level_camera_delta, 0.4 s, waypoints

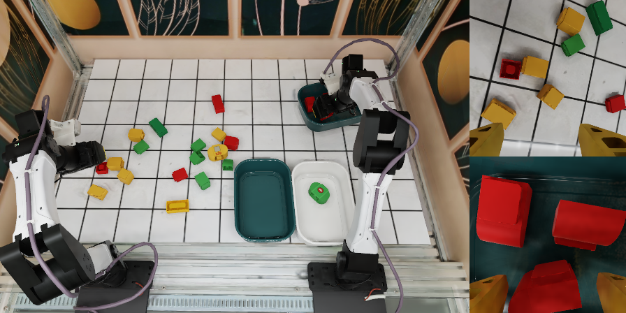R 301 928 687, -13 94 33, 94 1 34, 64. L -391 794 433, 14 88 46, 95 -25 20, 53. Camera 964, -1 88 48, 100 1 0

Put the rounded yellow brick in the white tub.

R484411487506480501500 L500500500500500500501
